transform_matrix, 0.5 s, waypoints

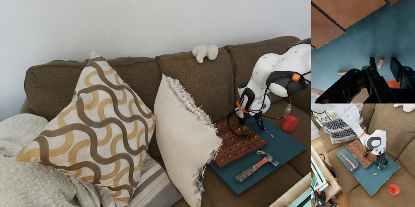R 492 -286 61, -32 -47 -82, 82 -57 1, 30. Camera 1 733 880, 70 -37 -60, -43 -90 5
matrix: 0.470 0.823 -0.318 0.492 0.675 -0.567 -0.472 -0.286 -0.569 0.007 -0.822 0.061; gripper: 0.030

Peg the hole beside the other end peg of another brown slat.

matrix: 0.467 0.824 -0.320 0.490 0.676 -0.566 -0.471 -0.285 -0.569 0.004 -0.822 0.060
